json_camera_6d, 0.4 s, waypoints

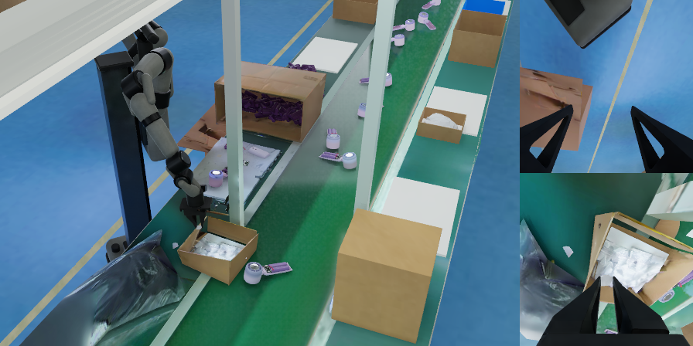R -207 176 2067, 7 85 52, 100 -2 -9, 19. L -527 -313 2907, 0 81 59, -98 -12 15, 89. Base. Camera 1449, 0 -81 -58
{"right": {"position": [-0.207, 0.176, 2.067], "rotation": [0.070, -0.525, 0.848, 0.995, -0.019, -0.094], "gripper": 0.019}, "left": {"position": [-0.527, -0.313, 2.907], "rotation": [-0.193, 0.579, -0.792, -0.981, -0.115, 0.155], "gripper": 0.089}, "base": [0.000, 0.000, 0.000]}

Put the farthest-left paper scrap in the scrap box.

{"right": {"position": [-0.189, 0.209, 2.056], "rotation": [0.105, -0.507, 0.855, 0.989, -0.039, -0.145], "gripper": 0.016}, "left": {"position": [-0.527, -0.313, 2.907], "rotation": [-0.194, 0.579, -0.792, -0.981, -0.116, 0.156], "gripper": 0.089}, "base": [0.000, 0.000, 0.000]}
